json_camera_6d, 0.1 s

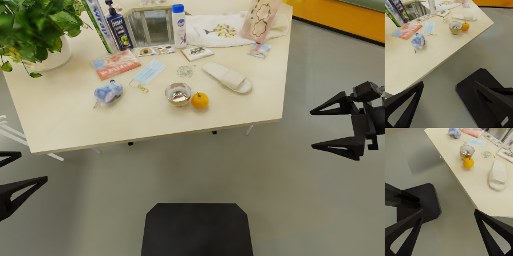R 307 0 383, -67 15 72, 32 -82 47, 99. L -358 87 336, 41 -24 88, 84 46 -27, 99. Base. Camera 549, 0 -50 -86
{"right": {"position": [0.307, 0.000, 0.383], "rotation": [-0.666, -0.553, -0.501, 0.325, -0.819, 0.473], "gripper": 0.099}, "left": {"position": [-0.358, 0.087, 0.336], "rotation": [0.344, -0.853, -0.391, 0.845, 0.464, -0.267], "gripper": 0.099}, "base": [0.000, 0.000, 0.000]}

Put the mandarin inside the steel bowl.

{"right": {"position": [0.307, 0.000, 0.384], "rotation": [-0.665, -0.554, -0.501, 0.327, -0.819, 0.472], "gripper": 0.099}, "left": {"position": [-0.358, 0.087, 0.336], "rotation": [0.344, -0.854, -0.391, 0.845, 0.463, -0.267], "gripper": 0.099}, "base": [0.010, 0.002, -0.004]}
